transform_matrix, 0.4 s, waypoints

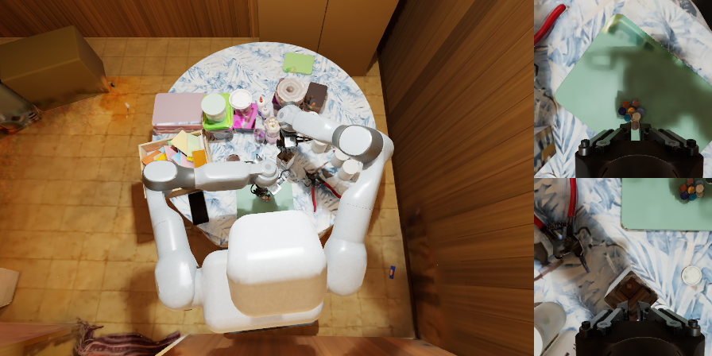R 539 -156 146, -1 -1 -100, 0 100 -1, 14. L 358 -35 121, -1 0 -100, -61 79 1, 12. Camera 19 -28 1360, 32 -2 -95, -10 -99 -1
right matrix: -1.000 -0.004 -0.009 0.539 -0.004 1.000 -0.005 -0.156 0.009 -0.005 -1.000 0.146; gripper: 0.014
left matrix: -0.794 -0.608 -0.007 0.358 -0.608 0.794 0.005 -0.035 0.003 0.008 -1.000 0.121; gripper: 0.012

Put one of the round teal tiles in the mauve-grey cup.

right matrix: -1.000 -0.003 -0.009 0.539 -0.003 1.000 -0.005 -0.156 0.009 -0.005 -1.000 0.147
left matrix: -0.977 -0.213 -0.001 0.481 -0.213 0.977 0.004 0.052 0.001 0.004 -1.000 0.138; gripper: 0.008
